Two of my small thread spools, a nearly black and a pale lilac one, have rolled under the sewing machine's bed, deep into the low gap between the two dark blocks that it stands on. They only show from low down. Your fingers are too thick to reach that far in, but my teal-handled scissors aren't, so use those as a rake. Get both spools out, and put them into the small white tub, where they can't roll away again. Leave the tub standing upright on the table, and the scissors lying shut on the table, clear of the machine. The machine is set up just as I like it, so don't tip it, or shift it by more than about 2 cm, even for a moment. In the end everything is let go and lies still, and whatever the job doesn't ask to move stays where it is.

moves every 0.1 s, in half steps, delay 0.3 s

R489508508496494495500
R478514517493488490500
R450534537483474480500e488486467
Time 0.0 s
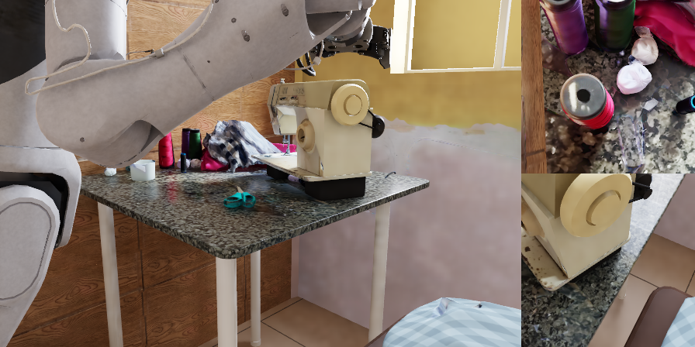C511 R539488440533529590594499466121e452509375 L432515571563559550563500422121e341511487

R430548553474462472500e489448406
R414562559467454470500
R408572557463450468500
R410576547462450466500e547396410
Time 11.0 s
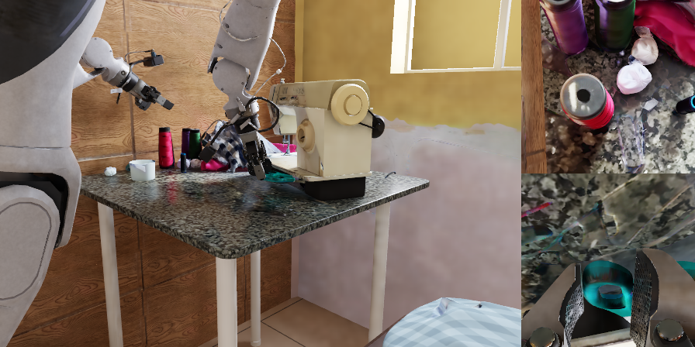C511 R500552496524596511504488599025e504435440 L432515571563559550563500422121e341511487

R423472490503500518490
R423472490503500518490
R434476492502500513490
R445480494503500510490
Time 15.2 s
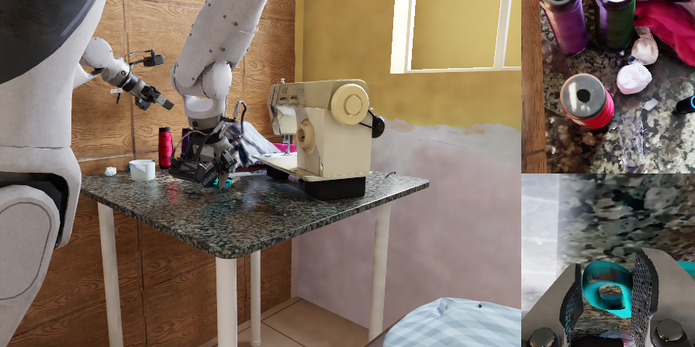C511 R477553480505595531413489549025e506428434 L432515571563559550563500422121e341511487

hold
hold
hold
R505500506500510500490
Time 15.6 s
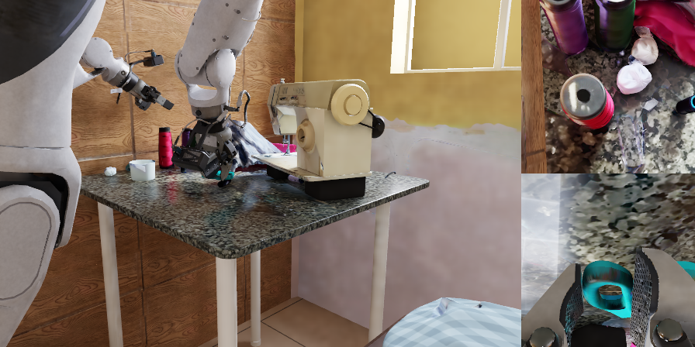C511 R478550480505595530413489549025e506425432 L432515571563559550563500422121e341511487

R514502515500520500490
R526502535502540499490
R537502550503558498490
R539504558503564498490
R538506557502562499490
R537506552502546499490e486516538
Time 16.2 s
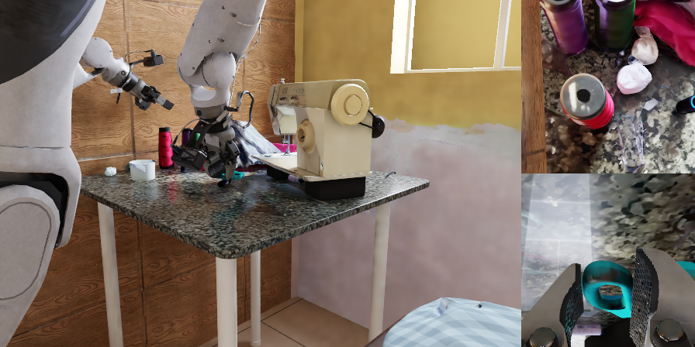C511 R482550484512595528426490566025e507428432 L432515571563559550563500422121e341511487

R534504549502532499490e478498541
R554504555500514497490
R568506561
R560506547
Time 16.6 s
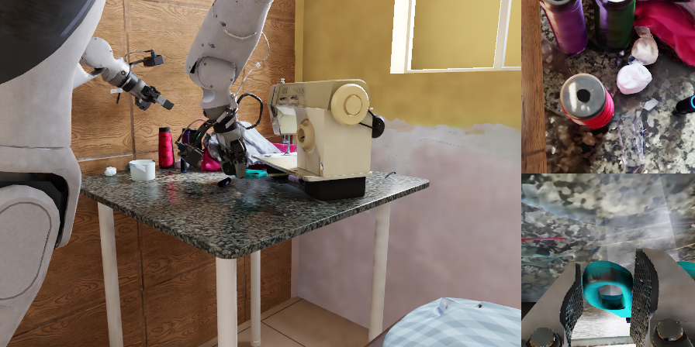C511 R490551493522595522457490590025e507435436 L432515571563559550563500422121e341511487

R543506530e484490525
R520508513498500504490e484486522
R513506508498500507490
R494498495497500510490
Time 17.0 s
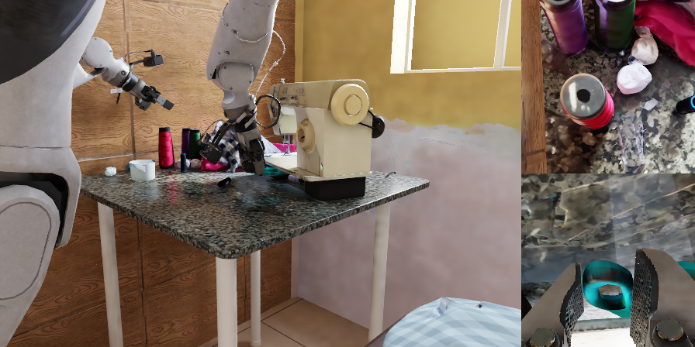C511 R501552503523595521461489591025e504435440 L432515571563559550563500422121e341511487

R479490486499500508490
R454480469496500515490
R439472458494502519490e506466478
R432466456496502521490e505464474
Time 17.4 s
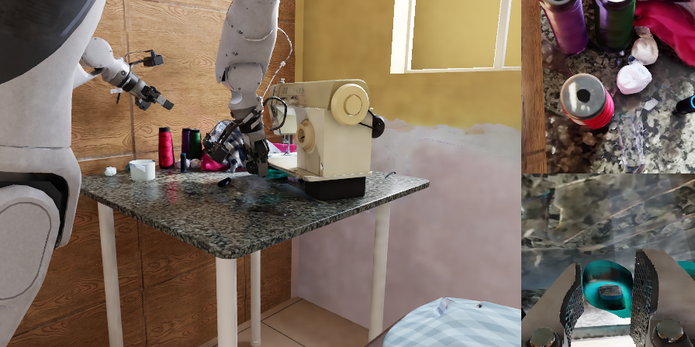C511 R502553504518596520461489592025e503433442 L432515571563559550563500422121e341511487

R434466455494500519490
R442470459495500516490
R446474465496500515490
R467482480500500503490
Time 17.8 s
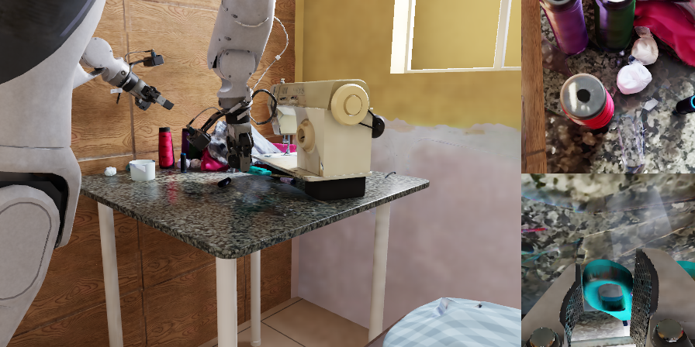C511 R490548496506599516464487592025e504427438 L432515571563559550563500422121e341511487

R483490490502500493490
R492494499502498493490
R493496500
R497498502
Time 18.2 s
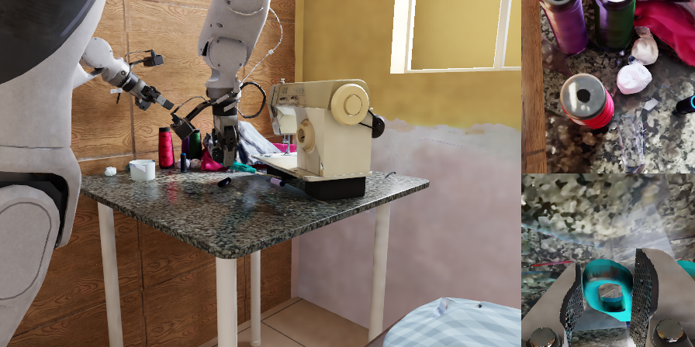C511 R482544489502599515465487593025e505424434 L432515571563559550563500422121e341511487

hold
hold
hold
hold
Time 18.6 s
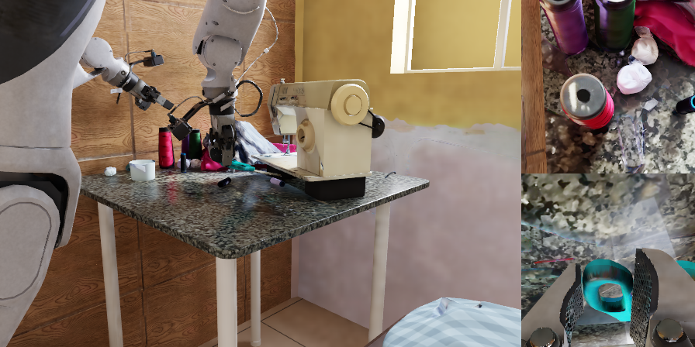C511 R481544489502599515464487592025e505424434 L432515571563559550563500422121e341511487

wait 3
R509504508
R516506518500502497490
R536522538503506488490
R547536552504508482490
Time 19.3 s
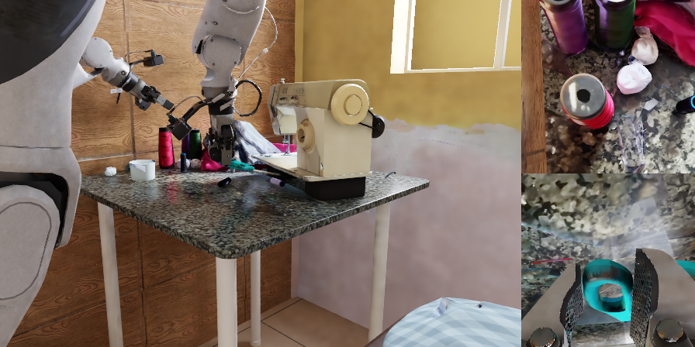C511 R481544490502599515464487592025e504424435 L432515571563559550563500422121e341511487

R546540551504506482490
R538536544504506485490
R521526524499504496490
R508518511498502507490
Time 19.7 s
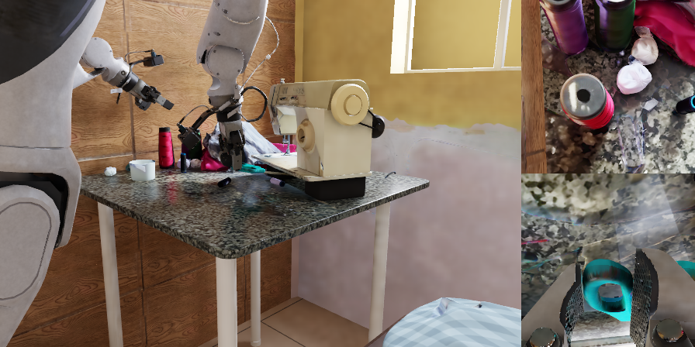C511 R488548497511598517466487593025e503428440 L432515571563559550563500422121e341511487

R492504496498500507490
R482494486499500506490
R454486472497500510490
R441478464497502512490e502474489
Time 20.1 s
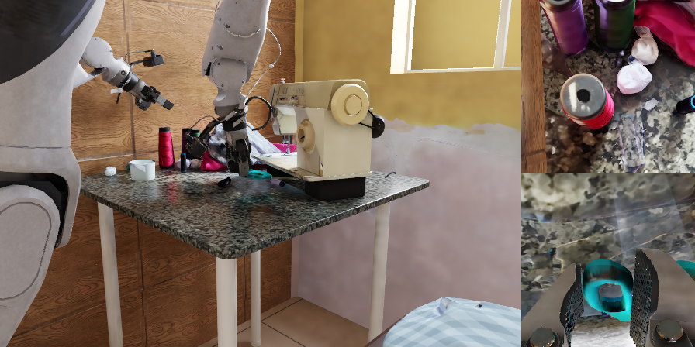C511 R491553502513598517468488594025e501432444 L432515571563559550563500422121e341511487

R431476462498500514490e500474487
R433476460498500511490
R432476459497502512490
R428474461498500514490
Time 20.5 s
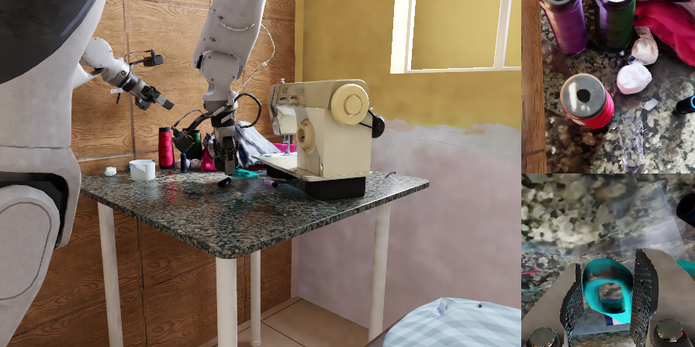C511 R481550496506599516470487594025e502429442 L432515571563559550563500422121e341511487

R440476467498500511490
R448480471499500508490
R469488486502500499490
R485492494503500490490e496502508
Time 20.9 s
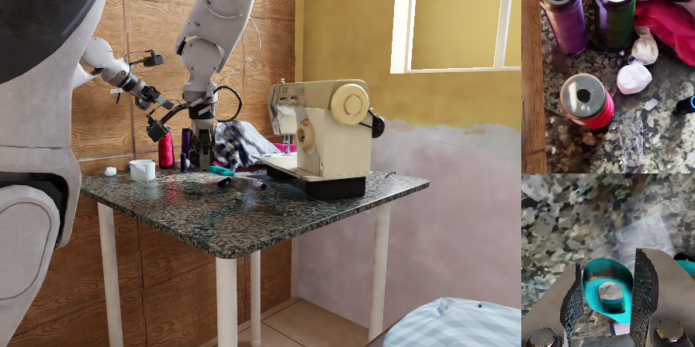C511 R465545487496599513471486595025e502426440 L432515571563559550563500422121e341511487

R494496499502498493490
R493500498
hold
hold
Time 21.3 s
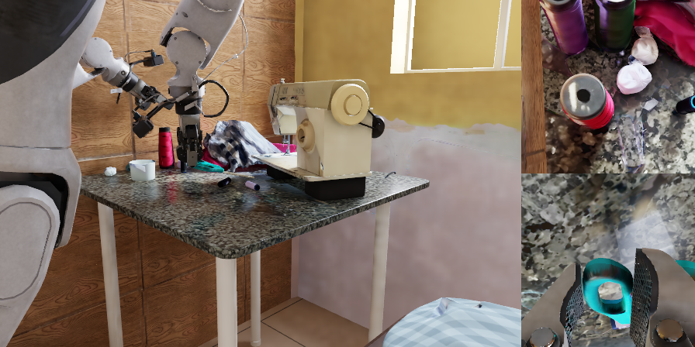C511 R461543486499599515471486595025e502425440 L432515571563559550563500422121e341511487

hold
R503504498502492499490
R505506494504482499490
R512512486509462498490
R518518481514448495490
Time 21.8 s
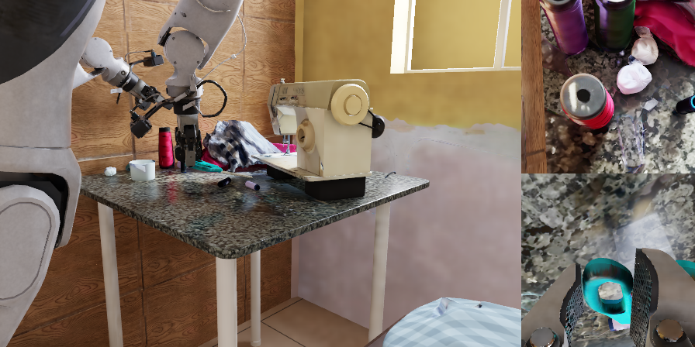C511 R461543486499599515469485594025e502425440 L432515571563559550563500422121e341511487

R522520476515442494490
R519520476516438495490
R522520476516438495490
R522522476515440494490
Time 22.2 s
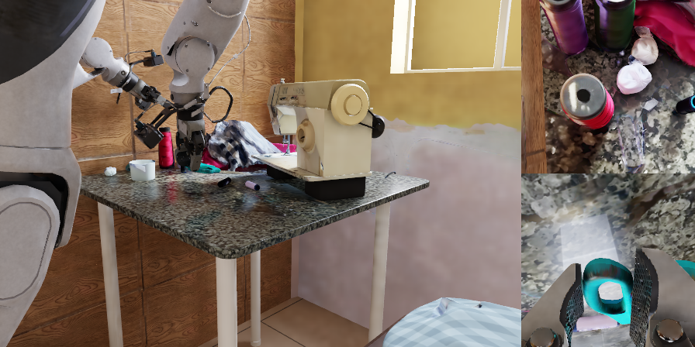C511 R463546484494597525437477574025e504425437 L432515571563559550563500422121e341511487

R525522476515438494490e501492494
R523522478515438494490e499496498
R527524480516444491490
R526528481515446486490
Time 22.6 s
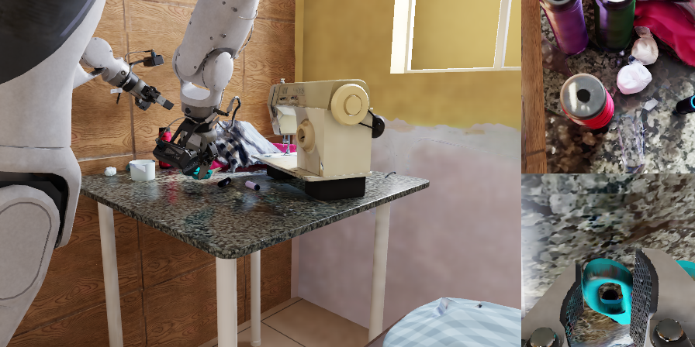C511 R465550481484594532413472540025e504423435 L432515571563559550563500422121e341511487

R519536488507470470490
R511542492501492454490
R486530495498496471490
R482522496499496488490
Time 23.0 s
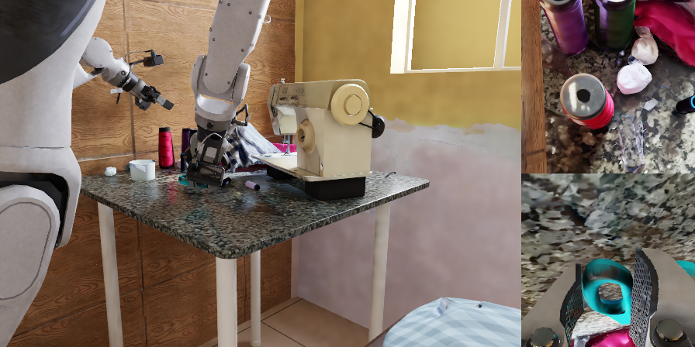C511 R470554479481592535402479501024e503423437 L432515571563559550563500422121e341511487

R499512498501498494514
R502506499
hold
R504500499500500500493
